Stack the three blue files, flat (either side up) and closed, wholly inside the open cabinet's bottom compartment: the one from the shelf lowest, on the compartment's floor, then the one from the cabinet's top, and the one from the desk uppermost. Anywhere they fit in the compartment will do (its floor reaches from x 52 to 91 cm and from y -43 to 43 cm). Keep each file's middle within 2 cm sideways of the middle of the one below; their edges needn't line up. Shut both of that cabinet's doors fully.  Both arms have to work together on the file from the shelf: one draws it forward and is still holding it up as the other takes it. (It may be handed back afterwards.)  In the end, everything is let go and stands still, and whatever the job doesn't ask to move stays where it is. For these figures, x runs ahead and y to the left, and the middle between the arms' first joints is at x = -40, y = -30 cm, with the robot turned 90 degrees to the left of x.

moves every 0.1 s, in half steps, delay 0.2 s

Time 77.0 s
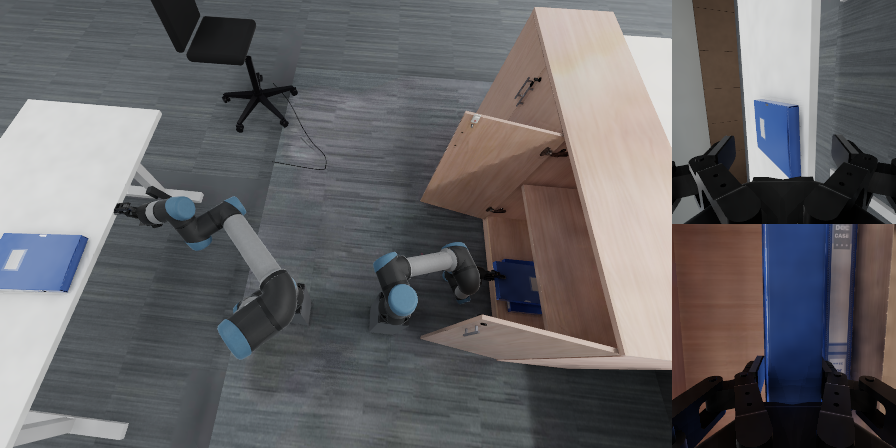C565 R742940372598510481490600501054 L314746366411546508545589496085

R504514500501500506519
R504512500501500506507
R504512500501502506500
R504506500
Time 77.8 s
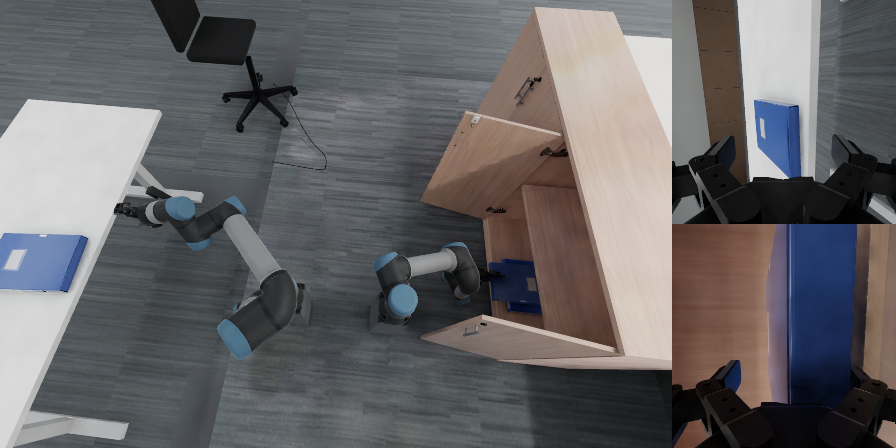C565 R742945371597516481484599501085 L314746366411546508545589496085

R478496501503498506500
R480494498503498506500
R478494501503496506500
R470494501501496508500
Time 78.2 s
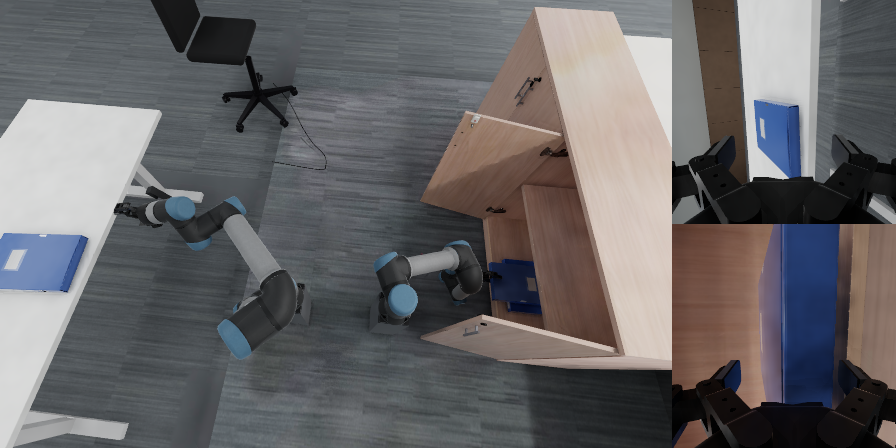C565 R737945371596521483479598502085 L314746366411546508545589496085

R480492502
R490482499503496508500
R498470496503494512500
R499468494504494514500
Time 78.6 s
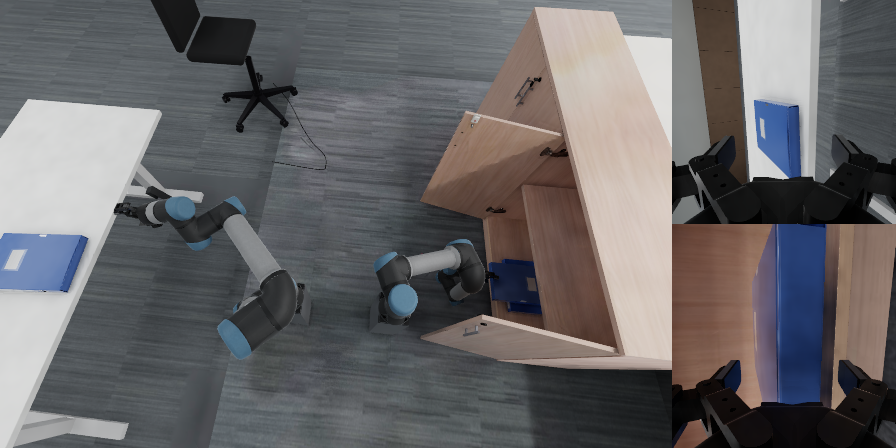C565 R732945371595526485474597502085 L314746366411546508545589496085

R504468496503496512500
R505468495503496512500
R505464495504494514500
R505472495503496510500
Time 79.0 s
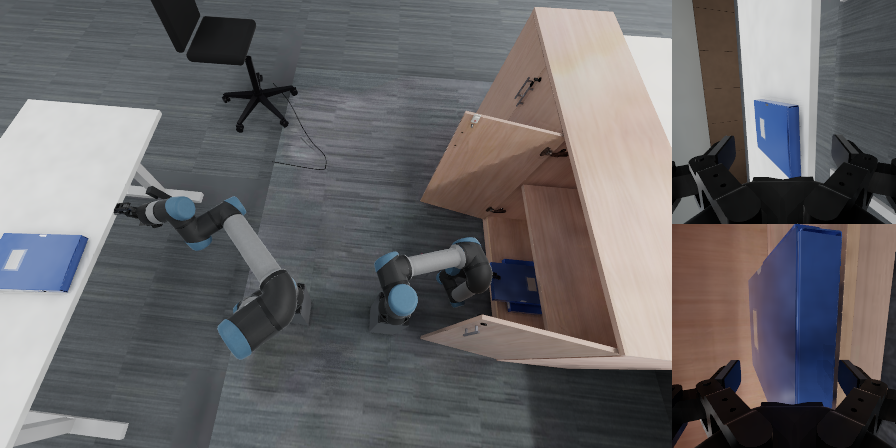C565 R732941370593534489467594503085 L314746366411546508545589496085

R516478496503496508500
R526484495
R534486496
R534492496
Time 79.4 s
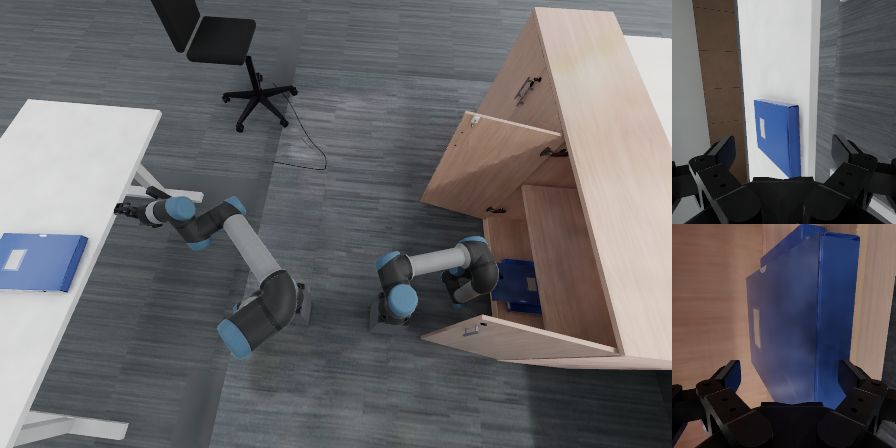C565 R733937369591540492460592503085 L314746366411546508545589496085

R528494499
R528494499
R530494499
R528496497
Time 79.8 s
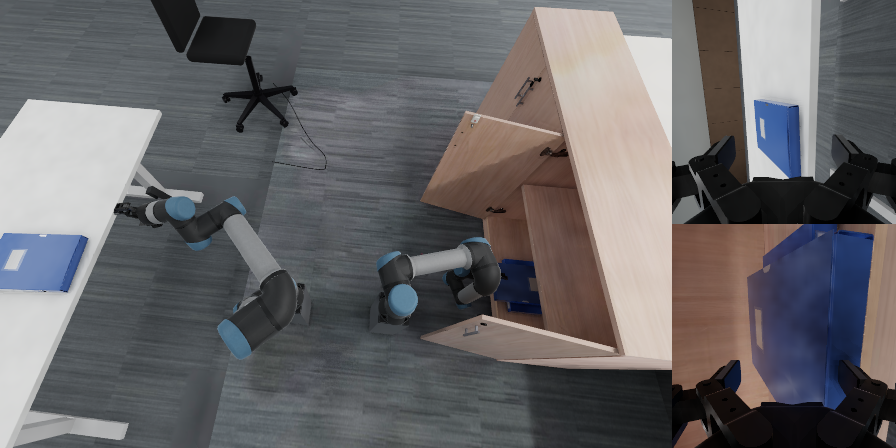C565 R738936368591540492460592503085 L314746366411546508545589496085

R528496497
R528496499
R526498499
R524500497
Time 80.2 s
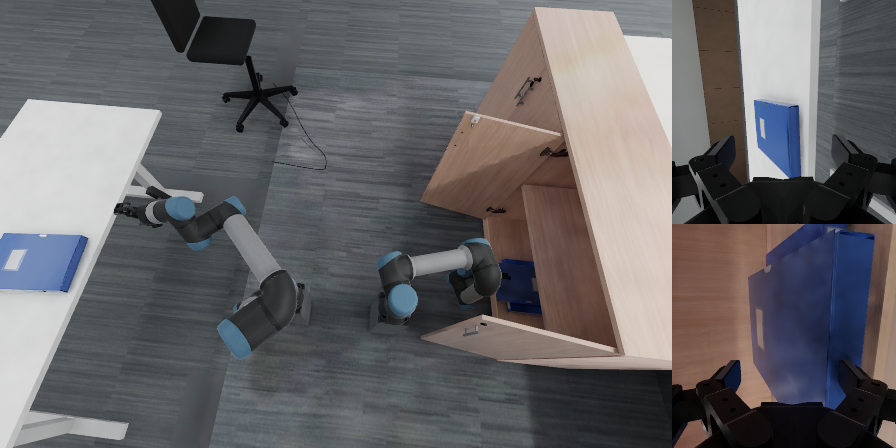C565 R744935368591540492460592504085 L314746366411546508545589496085

R522500497
R520502498
R516502498
R514502498
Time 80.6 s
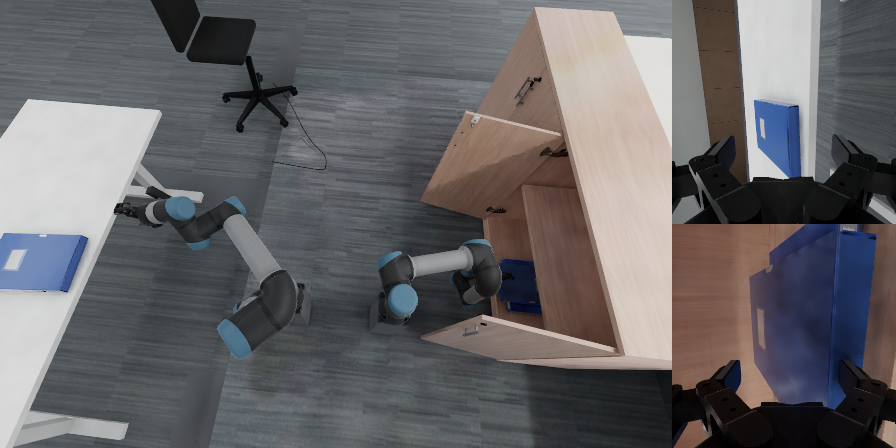C565 R748935368591540492460592504085 L314746366411546508545589496085

R512502499
R502500498
R494498499
R484492500
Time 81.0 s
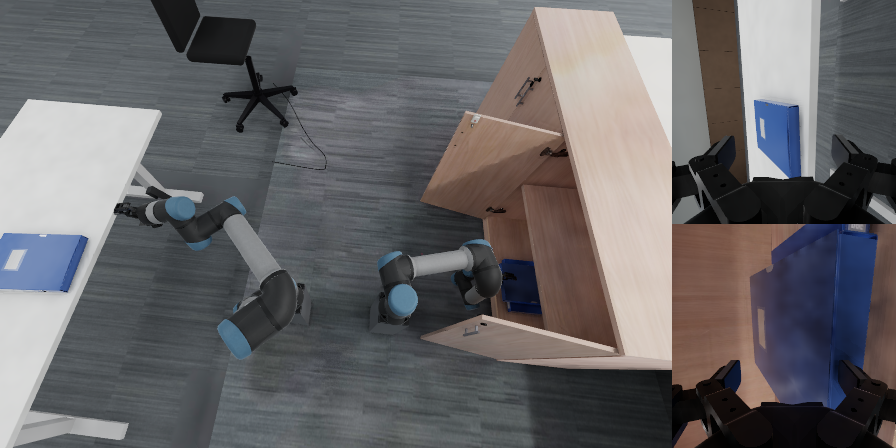C565 R750935368591540492460592504085 L314746366411546508545589496085

R478484503
R474480503
R482484504
R494488503
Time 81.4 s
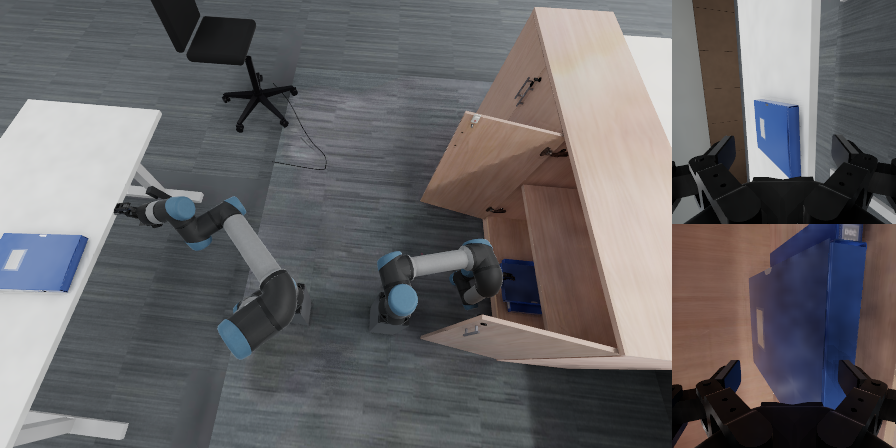C565 R746934368591540492460591503085 L314746366411546508545589496085

R502492502
R502492502
R502492502
R502492502
R502496502
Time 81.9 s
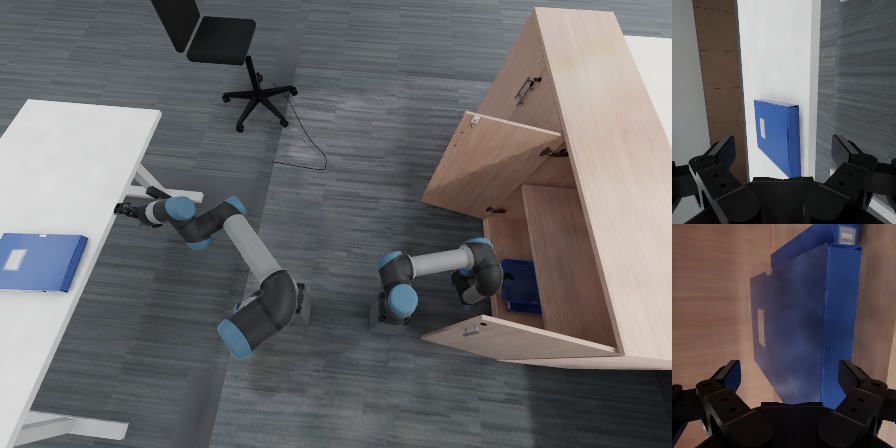C565 R745933368591540492460591503085 L314746366411546508545589496085

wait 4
L496498502
L485494508498500498500
L467486514498500496500
L448480520495500493500
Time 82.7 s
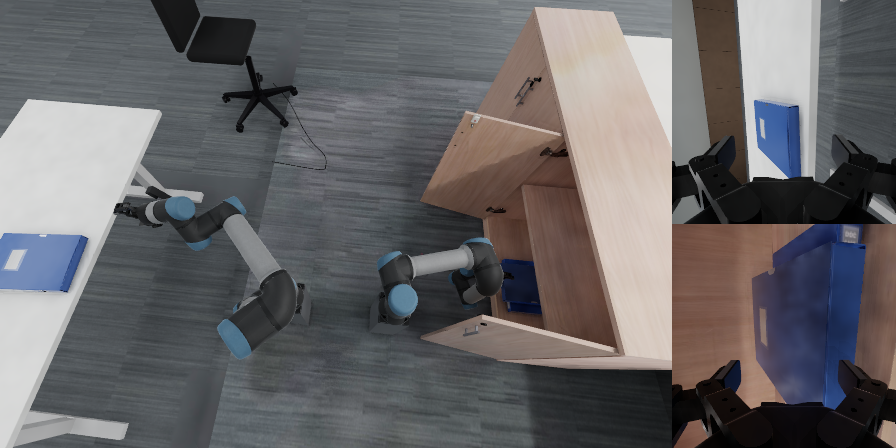C565 R745932368591540492460592503085 L314745366411546508546589496085

L428476524495502491500
L411476529493502489500
L394478526493502489500
L378482522492502487500
